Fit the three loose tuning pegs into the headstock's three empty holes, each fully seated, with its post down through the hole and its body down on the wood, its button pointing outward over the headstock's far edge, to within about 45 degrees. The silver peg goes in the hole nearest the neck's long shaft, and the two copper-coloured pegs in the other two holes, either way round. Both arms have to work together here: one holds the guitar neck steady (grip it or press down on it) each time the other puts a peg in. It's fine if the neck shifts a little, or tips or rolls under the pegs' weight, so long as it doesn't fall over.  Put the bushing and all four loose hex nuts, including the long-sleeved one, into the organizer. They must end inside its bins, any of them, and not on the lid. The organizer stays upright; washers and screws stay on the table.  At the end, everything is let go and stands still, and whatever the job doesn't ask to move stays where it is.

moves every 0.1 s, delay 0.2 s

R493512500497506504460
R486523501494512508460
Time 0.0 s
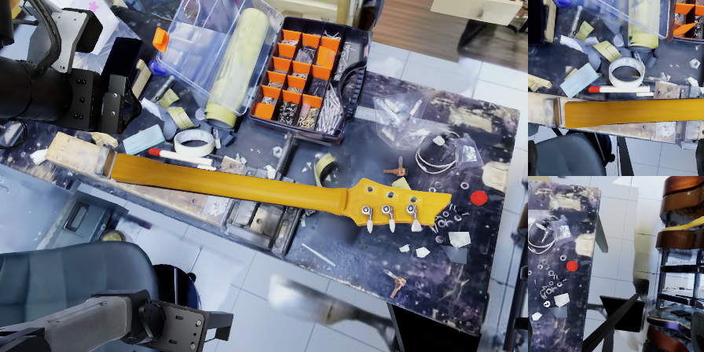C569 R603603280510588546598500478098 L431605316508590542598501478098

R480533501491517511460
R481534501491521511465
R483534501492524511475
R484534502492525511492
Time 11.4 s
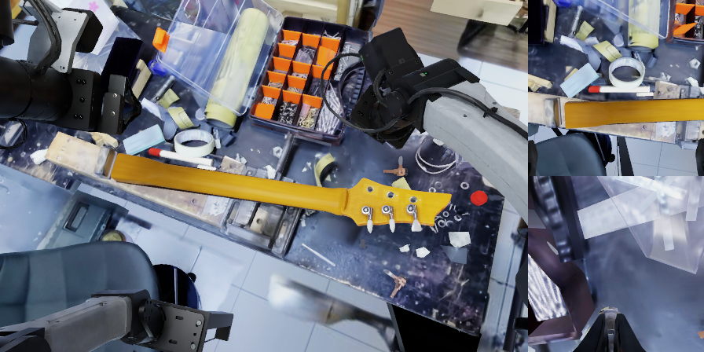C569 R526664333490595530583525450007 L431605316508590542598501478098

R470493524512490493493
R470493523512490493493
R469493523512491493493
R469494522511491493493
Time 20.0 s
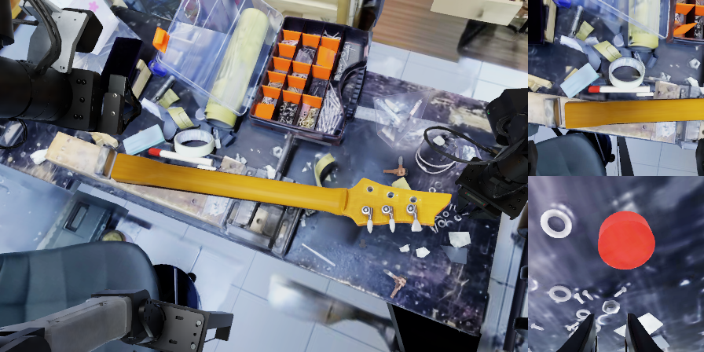C569 R570676292486597479577497436019 L431605316508590542598501478098

R499497496
R500500496
R500501497
hold
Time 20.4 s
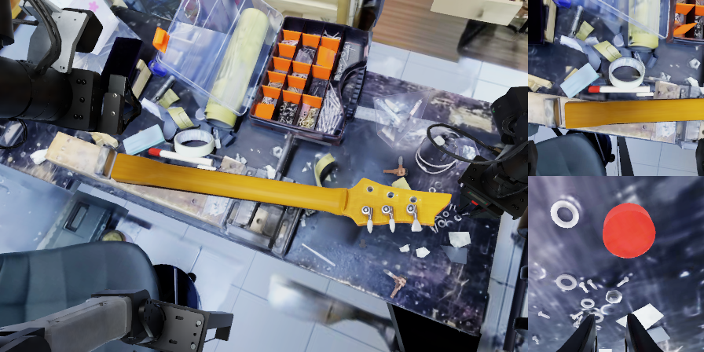C569 R569674292484597481577500436019 L431605316508590542598501478098

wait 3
R499503500
R498506499
R498509500
R498508502
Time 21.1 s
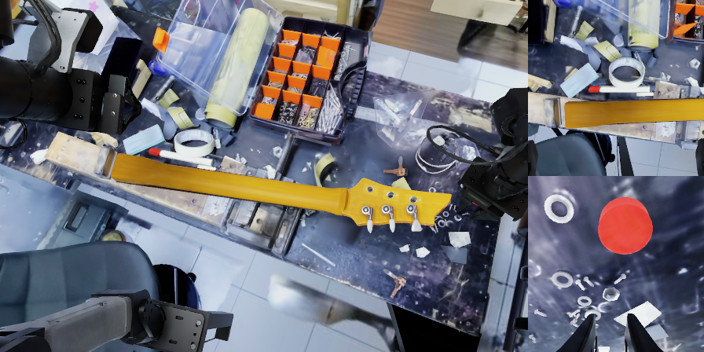C569 R569674291484597480577499436019 L431605316508590542598501478098

R497508504
R497510503
R496512502
R496513502
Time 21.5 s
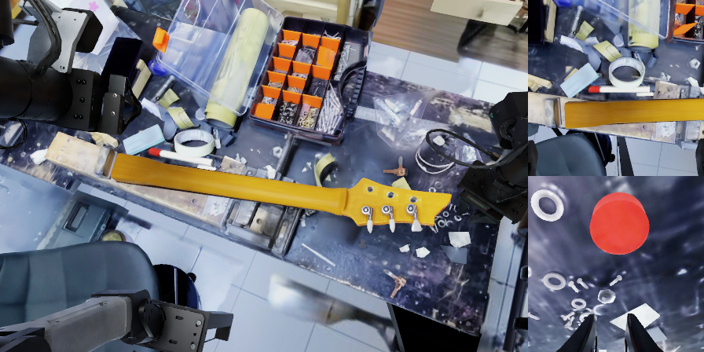C569 R569675290484597479577499436019 L431605316508590542598501478098

R496514503
R496515504
R496513504
R496511504
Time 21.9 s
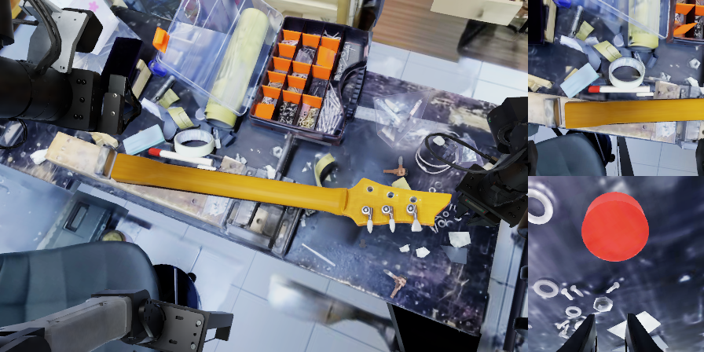C569 R569677290484597480577499436020 L431605316508590542598501478098

R497510503
R497510502
R497510501
R497509501
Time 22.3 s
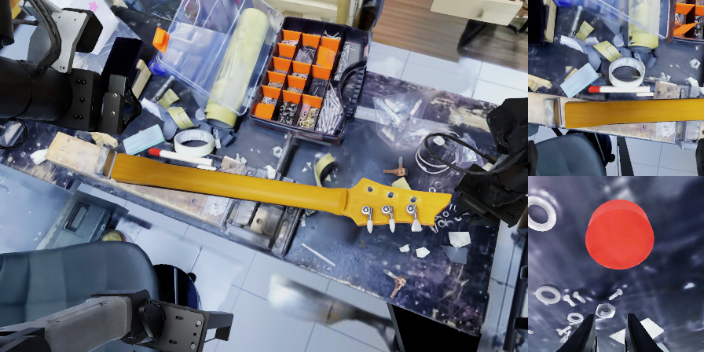C569 R569678290484597481577500436020 L431605316508590542598501478098

R497506500
R498502500
hold
hold
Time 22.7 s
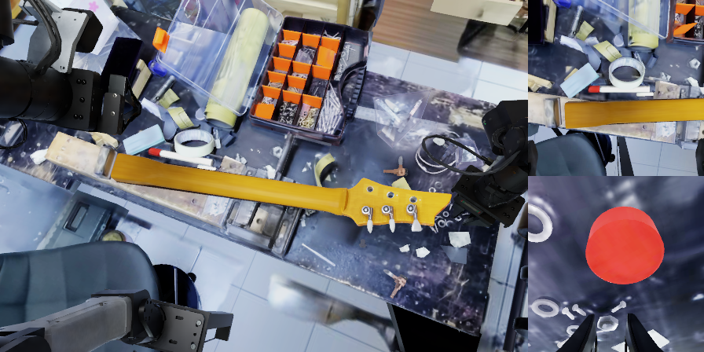C569 R569681290484597480576500436020 L431605316508590542598501478098

hold
R499501500499499500486
R499500500500499500486
R499500501500499500494
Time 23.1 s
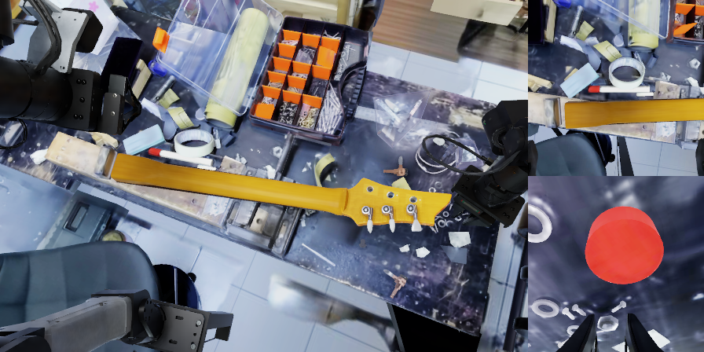C569 R569681290484597480576499435016 L431605316508590542598501478098

R500500501500499500495
R500500501500499500495
hold
hold
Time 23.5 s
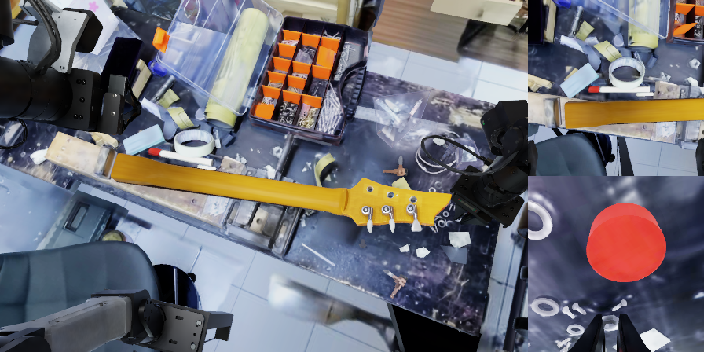C569 R569681290484597480577499436011 L431605316508590542598501478098

hold
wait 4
R502485504
R505470508500501500490
R493462518504499500490
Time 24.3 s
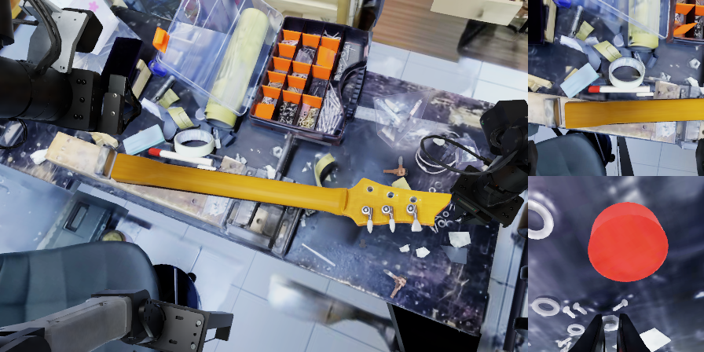C569 R569680290484597480577499436011 L431605316508590542598501478098

R482460523507497499490
R472467522508495498490
R469471522508496497490
R474475521508498497490
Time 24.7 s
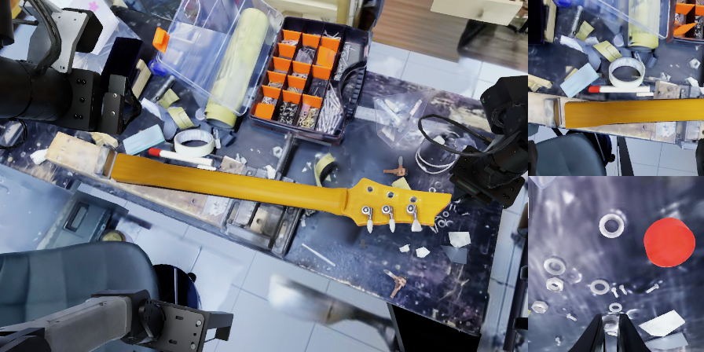C569 R565672298485598486579503439011 L431605316508590542598501478098

R477479523508500497490
R478483524508500496490
R478484525509500495490
R477484526510500495490
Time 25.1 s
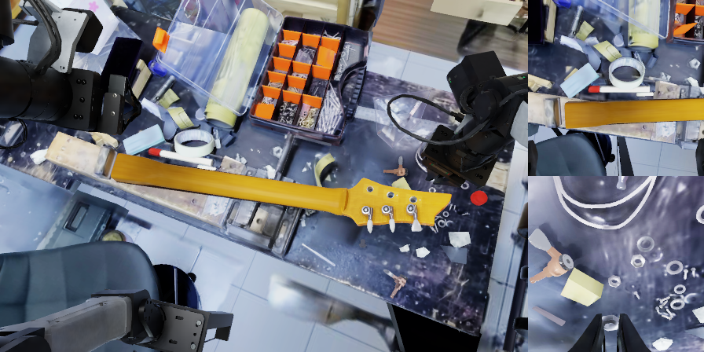C569 R553665306485599494584509446011 L431605316508590542598501478098

R476484527511500495490
R477485529512500495490
R476487530513500496490
R475488531513499496490
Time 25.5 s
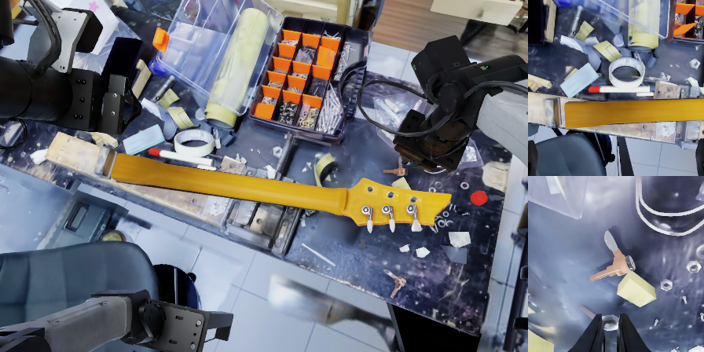C569 R542662314488599502587512452011 L431605316508590542598501478098

R475488532514500496490
R474488534515499496490
R473489534515499496490
R473489534515500496490
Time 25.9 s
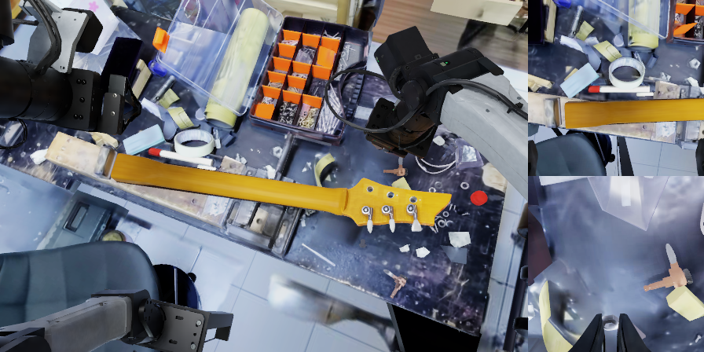C569 R532661321490599511590514459011 L431605316508590542598501478098

R472491534516500496490
R472492534517500497490
R472492533517499497490
R471493535517499497490
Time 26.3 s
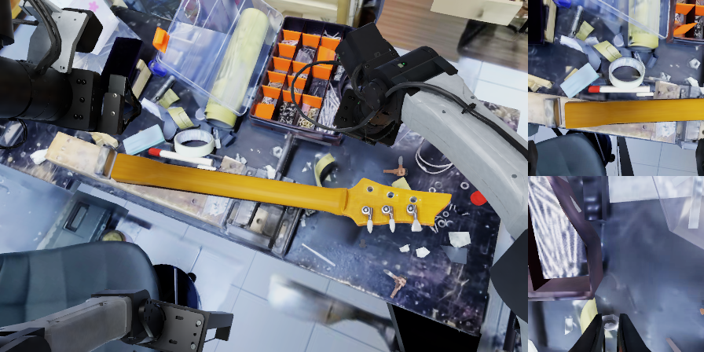C569 R520661329491597522593516466011 L431605316508590542598501478098

R470493536518499497490
R475493532516500498490
R478494528515500498490
R479494528515500498490
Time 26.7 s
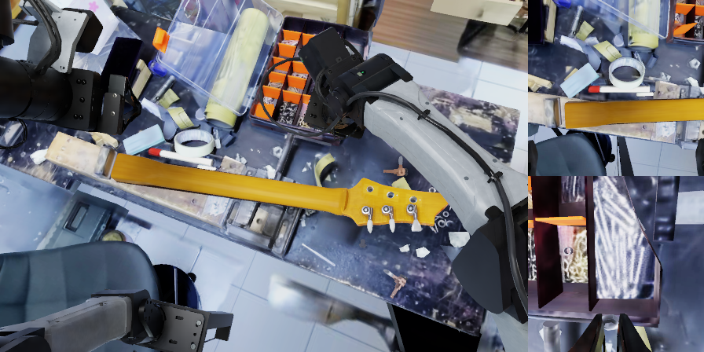C569 R508664336492594533595518473011 L431605316508590542598501478098

R484496528514500498490
R488500525512500498490
R498504522510502499490
R504503520508503499490
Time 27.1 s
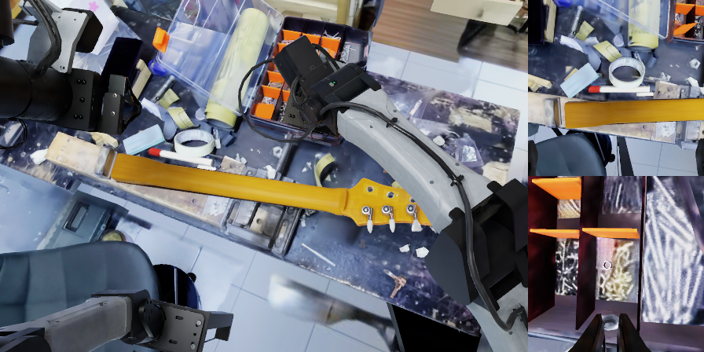C569 R500667341492591540596519478011 L431605316508590542598501478098

R506501519508503500490
R507500516507503500490
R507502514506503499490
R507502514505503499490
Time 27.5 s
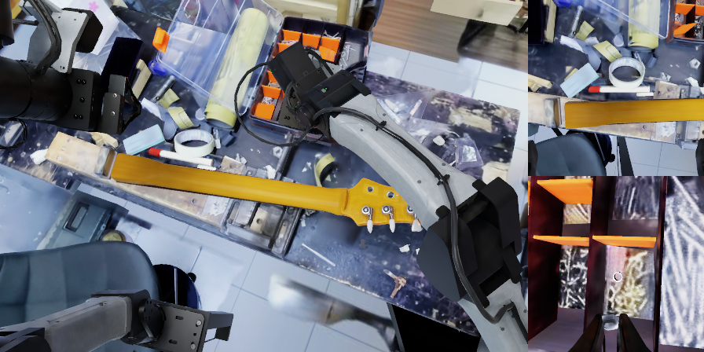C569 R498670343491590543596519479011 L431605316508590542598501478098

R506501514505503499490
R507502514505503499490
R506500514505503500490
R506496514506503500490
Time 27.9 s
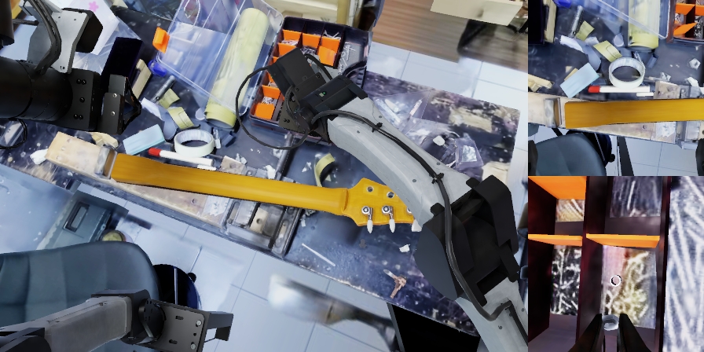C569 R498673343492590543596519479011 L431605316508590542598501478098

R506495513505502500490
R506495512505502500490
R507495511505503500490
R507495511505503500490
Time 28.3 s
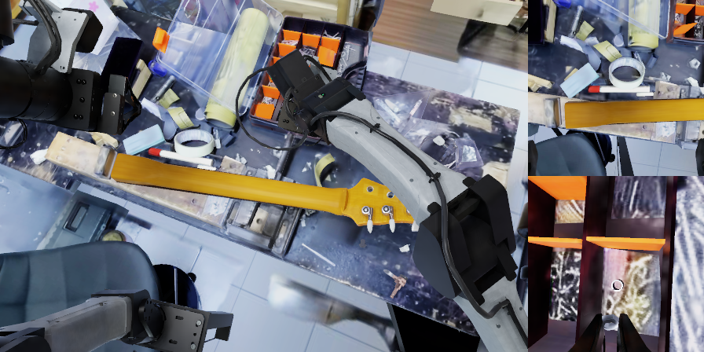C569 R498675344492589544596519479011 L431605316508590542598501478098

R507495510504503499490
R507493509503503499490
R507493508503502500490
R505494507502502500490
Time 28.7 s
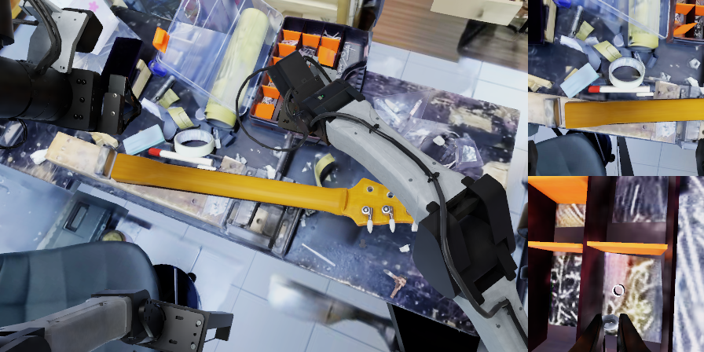C569 R498675345492589545596519479011 L431605316508590542598501478098

R503495505
R501496502
R499497500
R499500498
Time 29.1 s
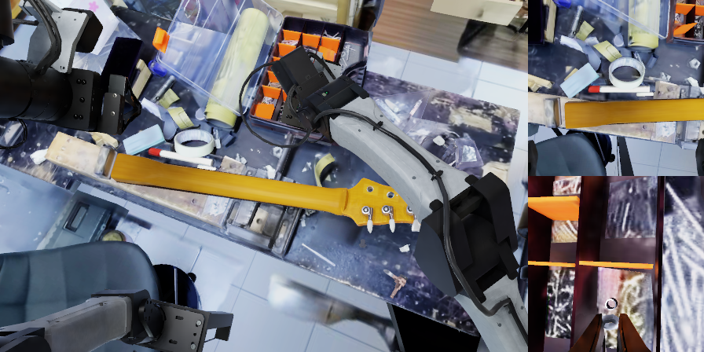C569 R500674347493588548596519478011 L431605316508590542598501478098

R499500498
R499500498
R499501498
R499501498
R499501499
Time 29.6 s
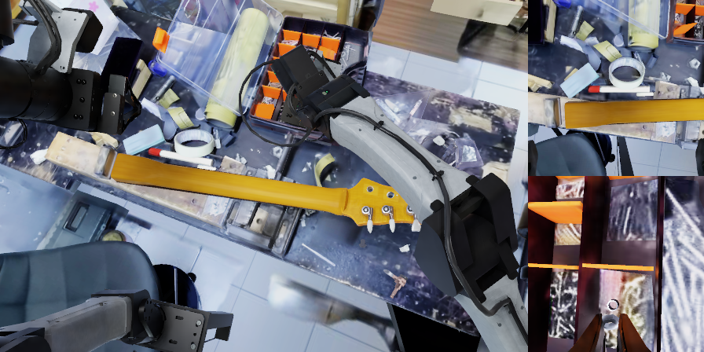C569 R500673347493588548596519478011 L431605316508590542598501478098

R499501499
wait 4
R499500500500500501514
R499500499500500501505
R498486495
R497471490500499500500
R499457488
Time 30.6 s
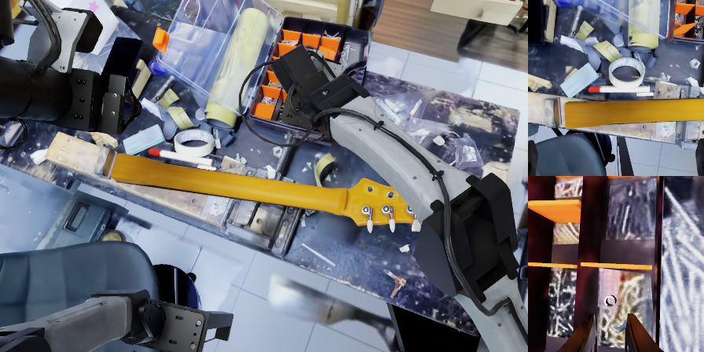C569 R500674347494588547596519478018 L431605316508590542598501478098

R500443488
R508449488501502503505
R519459487498505503505
R531473484494508504500
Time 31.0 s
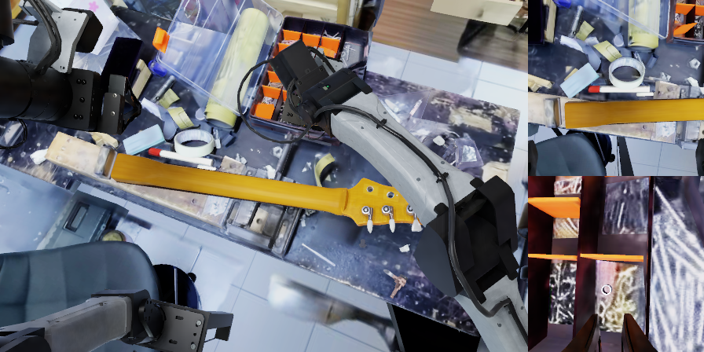C569 R501669345495589545596517477016 L431605316508590542598501478098

R538486481491510505500
R543493481489511505500
R544493480490512505500
R540489480491512506500
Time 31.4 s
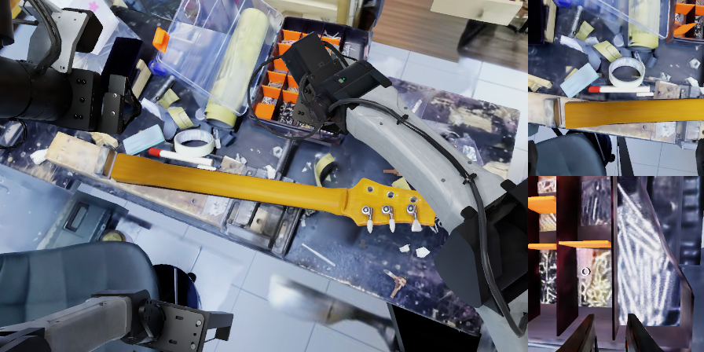C569 R508665340497592539594516471020 L431605316508590542598501478098

R536487477491511507500
R535486477491511507500
R537488475491511507500
R536490474491511506500
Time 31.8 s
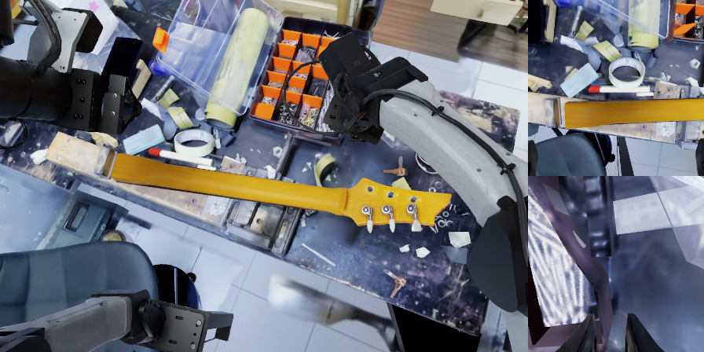C569 R521668334499596528590513458020 L431605316508590542598501478098

R536491472490511506500
R535491471490511506500
R533491471490510506500
R534492468490510506500
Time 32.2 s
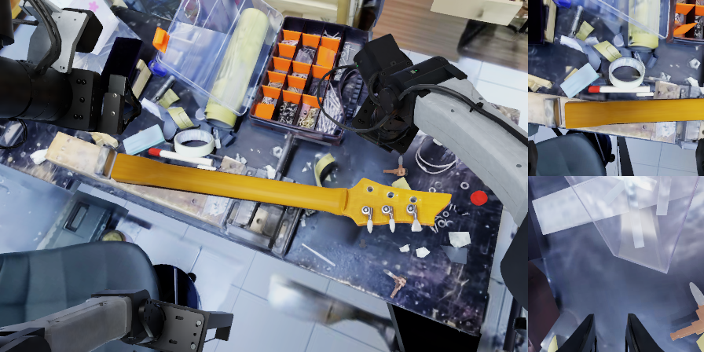C569 R533669328499598517584511446020 L431605316508590542598501478098

R534492467490511506500
R533493466490510505500
R531492468490510505500
R527492469491509505500
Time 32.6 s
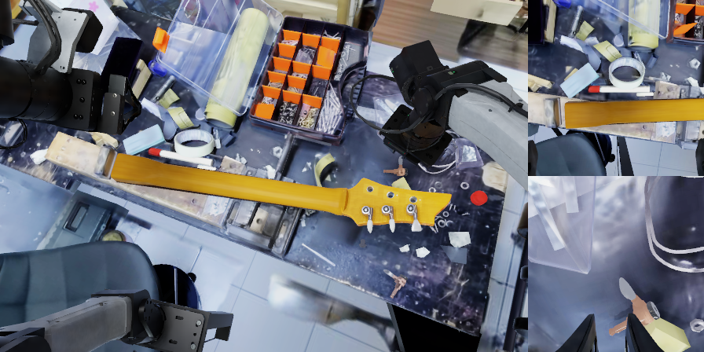C569 R544671320497600507577507437020 L431605316508590542598501478098

R524492470492508504500
R520492472493507504500
R513490478495505503500
R509493481496504503500
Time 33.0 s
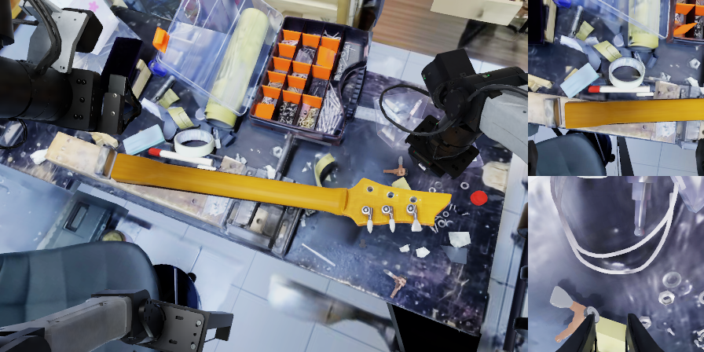C569 R553672313495600498571503430020 L431605316508590542598501478098

R507495483497504503500
R506497483497504503500
R506496487498504503500
R505495490499503503500
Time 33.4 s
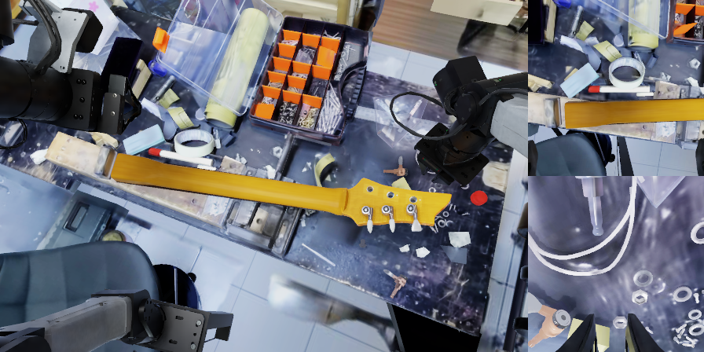C569 R556674309494600494569500428020 L431605316508590542598501478098

R505495490499503503500
R505496489499503502500
R505495489499503502500
R503493492500502502500
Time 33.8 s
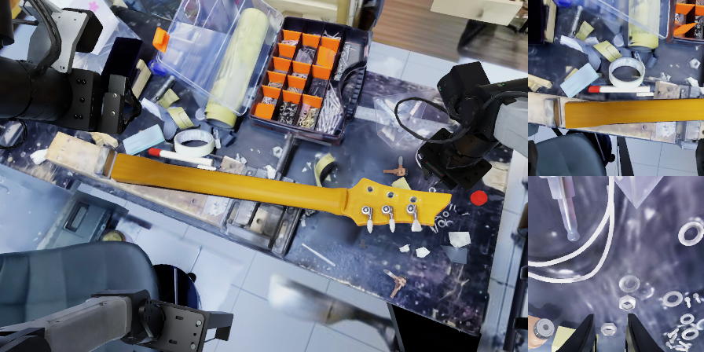C569 R558676307493599492567499426020 L431605316508590542598501478098

R502491493
R502490494
R502490493
R502489493
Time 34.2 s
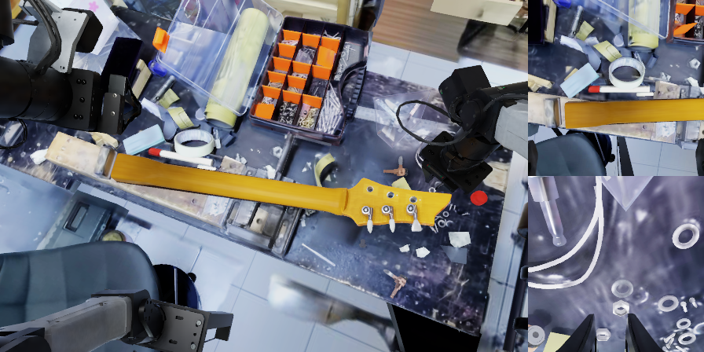C569 R558677307493599491567498426020 L431605316508590542598501478098

R501490495
R500493496
R500499495
R500502495
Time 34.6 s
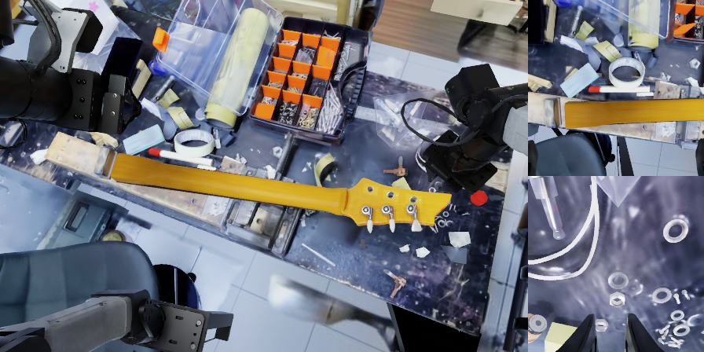C569 R559674306491599493566501425020 L431605316508590542598501478098

R500502497
R500500499
hold
hold
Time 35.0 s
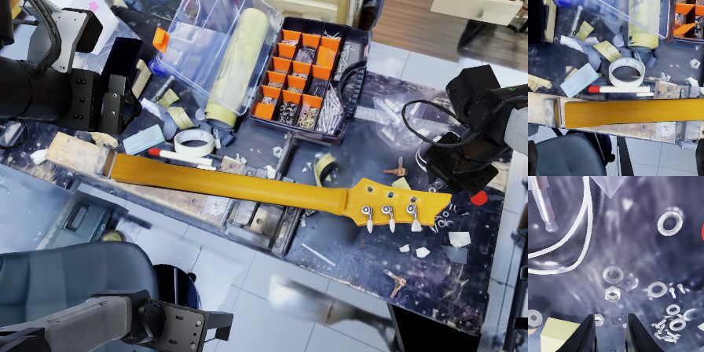C569 R559674305491599492566500425020 L431605316508590542598501478098

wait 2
R501503501
R501506502
R501509502
R501509502
R501512501
R500514501
R499516500
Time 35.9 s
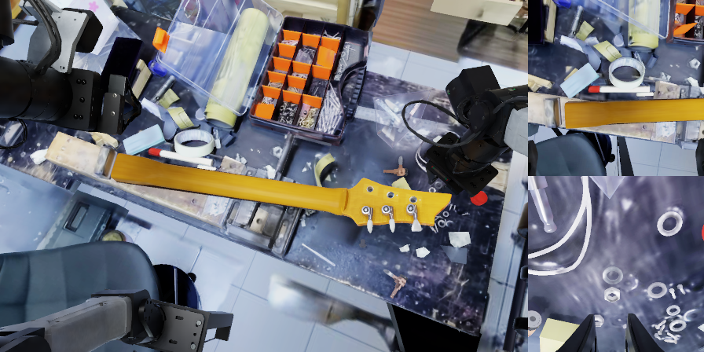C569 R559674305491599492566500425020 L431605316508590542598501478098

R499517501
R499519500
R498520500
R498519500
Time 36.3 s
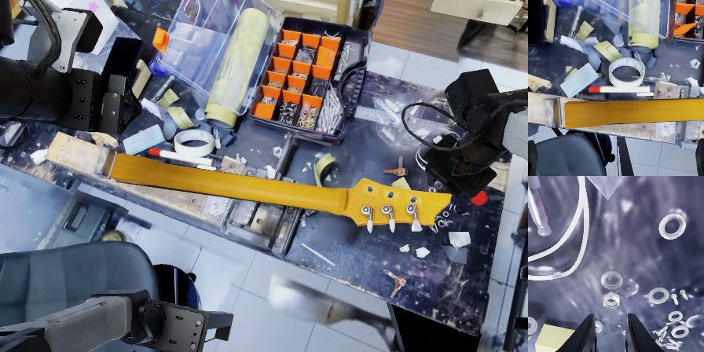C569 R559676305491599492566500425020 L431605316508590542598501478098

R498517500
R498515500
R498514499
R498514498
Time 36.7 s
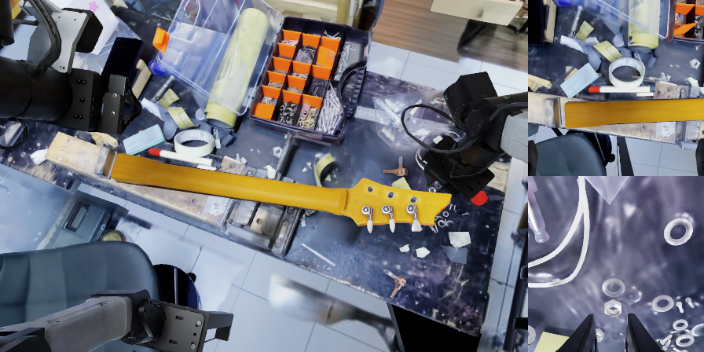C569 R559678305490599494566501425020 L431605316508590542598501478098

R498514498
R498512498
R499507499
hold
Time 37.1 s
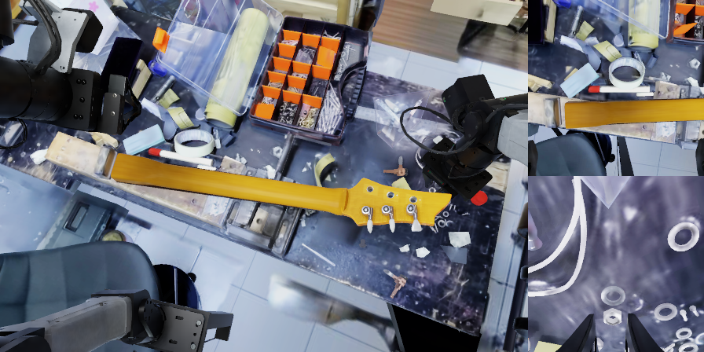C569 R559679305491599493565501424020 L431605316508590542598501478098

hold
R500500500
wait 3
R500500500500500500485
R500500500500500500485
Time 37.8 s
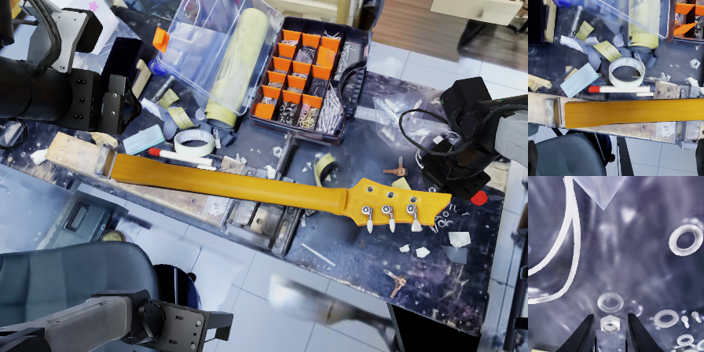C569 R559681305491599491565500424020 L431605316508590542598501478098

R499500501500500500494
hold
hold
hold
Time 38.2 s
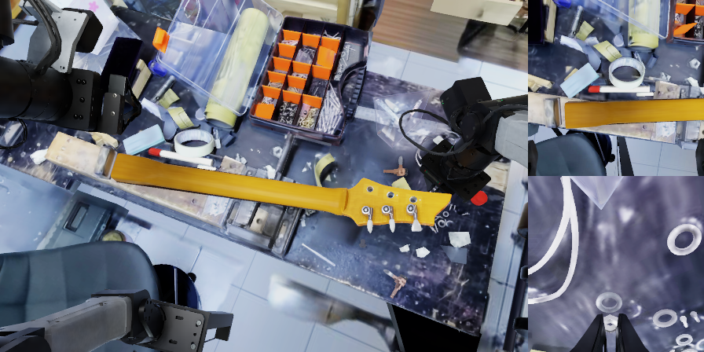C569 R559681305491599491565499424009 L431605316508590542598501478098

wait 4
R501483503
R502467505
R489458515505496499491
R476456521508492498491
R469463522509490497491
R467468522510489496491
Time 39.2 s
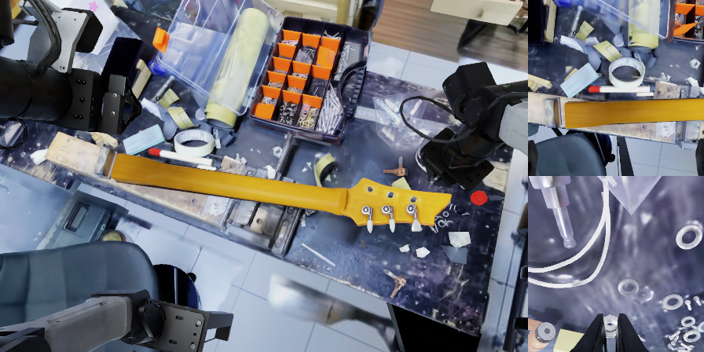C569 R557674309491599494566502425009 L431605316508590542598501478098

R472476522509491495491
R475483521508492495491
R474485523509491494491
R473484524510491494491
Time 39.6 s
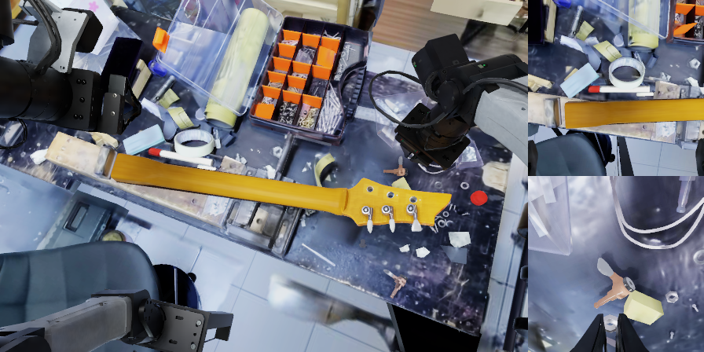C569 R545665318491599505574510434009 L431605316508590542598501478098

R470485525511490494491
R470486526512490494491
R470488526513489494491
R469490525513489494491
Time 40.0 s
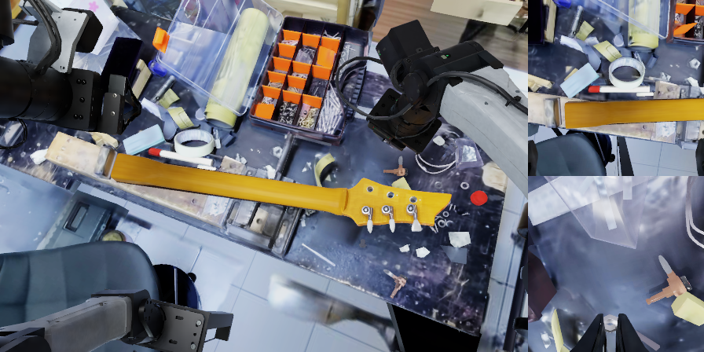C569 R535662324493599512579513440009 L431605316508590542598501478098

R467491527514488494491
R466491529515488495491
R464494529516488495491
R464496529517488495491
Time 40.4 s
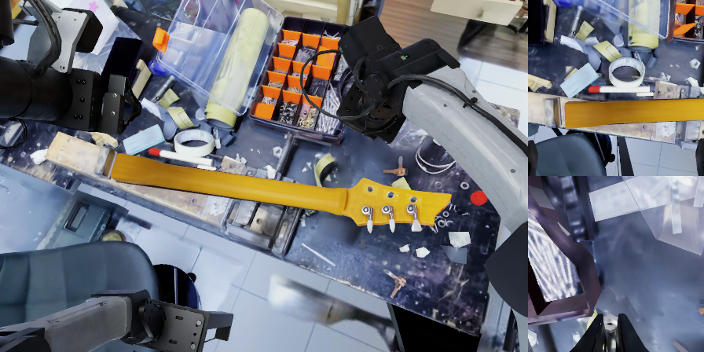C569 R522661332494597523586516452009 L431605316508590542598501478098

R464497529517488495491
R463498529517488495491
R464498528517489495491
R476495522514492496491
